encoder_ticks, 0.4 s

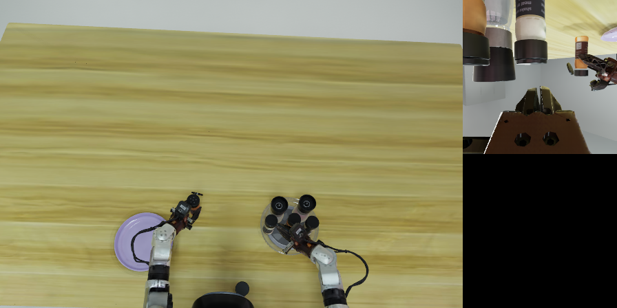R joints -4 -48 12 7 36 3 45, 305 -153 158, 62 71 -34, -75 66 1, 0. L joints -17 12 3 19 4 20 -35, 377 117 99, 77 -44 -46, 49 87 -2, 37. Camera 21 -2 1218, 44 0 -90, 5 -100 2
2004,1503,2188,2129,2457,2080,2558,0,1851,2186,2081,2268,2099,2273,1654,37

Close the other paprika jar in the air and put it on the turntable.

2007,1517,2203,2114,2440,2081,2539,0,1878,2164,2007,2158,2116,2326,1615,0
